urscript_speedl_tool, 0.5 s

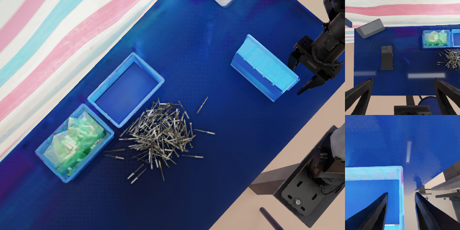R 265 906 246, -44 75 -49, 72 -2 -69, 39. L -223 641 -127, -36 88 33, 69 1 72, 90. Camera 959, 0 98 19, 100 0 0

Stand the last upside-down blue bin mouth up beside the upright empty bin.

speedl(in_tool([-0.001, 0.000, 0.000, 0.00, 0.00, 0.00]), a=5) # right
rq_move(147) # right
speedl(in_tool([0.000, 0.000, 0.000, 0.00, 0.00, 0.00]), a=5) # left
rq_move(0) # left
